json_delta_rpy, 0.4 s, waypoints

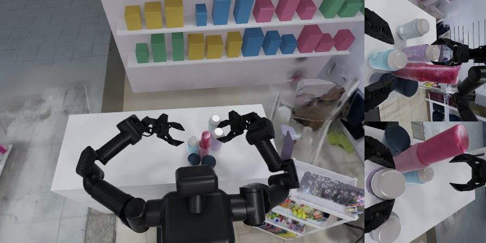R 443 -178 187, 10 70 -71, 99 -14 0, 68. L 428 14 208, -9 -85 -52, -99 11 0, 74. Camera -125 40 1302, 52 -1 -86, -6 -100 -2

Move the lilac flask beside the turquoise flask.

{"right": {"position": {"x": 7.3, "y": 22.1, "z": 1.6}, "rotation": {"roll": 0.0, "pitch": 0.0, "yaw": 10.4}, "grip": 0.29}, "left": {"position": {"x": 0.1, "y": 0.0, "z": 0.1}}}
